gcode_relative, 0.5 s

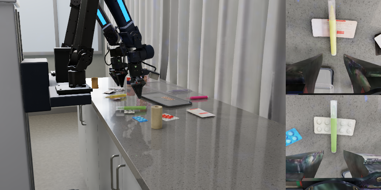R 266 -166 70, 14 0 -99, 24 97 3, 44. L 262 120 72, 13 -1 -99, -17 98 -3, 43. Camera -118 -1252 311, 34 92 -20, 94 -35 0

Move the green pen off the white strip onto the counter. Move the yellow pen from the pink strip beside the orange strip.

T1 G91 G1 X1.5 Y1.9 Z-15.1 A0.1 B5.2 C-1.0 S43.6
T2 G91 G1 X1.9 Y-3.4 Z-16.8 A-0.3 B5.2 C0.6 S39.7
